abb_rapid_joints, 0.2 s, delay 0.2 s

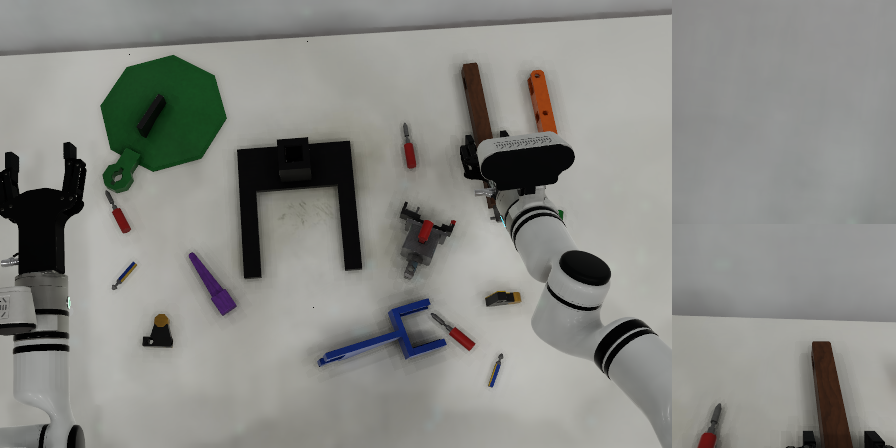R joints 24 110 -122 -51 156 -20 -107, 513 -240 20, 77 3 -64, 4 -100 0, 40. L joints -23 -119 158 11 -83 72 -12, 489 300 148, 100 2 -1, 2 -99 14, 62. Camera 111 -3 1038, 29 -3 -96, -9 -100 0
T_ROB_R: MoveAbsJ [24.3,110.5,-122.3,-51.0,156.3,-19.6,-106.7], vmax, fine, tool0;
T_ROB_R: g_MoveTo 39.7;
T_ROB_L: MoveAbsJ [-23.3,-118.8,157.7,11.1,-83.3,71.7,-12.0], vmax, fine, tool0;
T_ROB_L: g_MoveTo 62.0;

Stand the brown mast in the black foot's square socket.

T_ROB_R: MoveAbsJ [26.1,112.1,-120.6,-46.9,154.3,-17.7,-105.8], vmax, fine, tool0;
T_ROB_R: g_MoveTo 0.0;
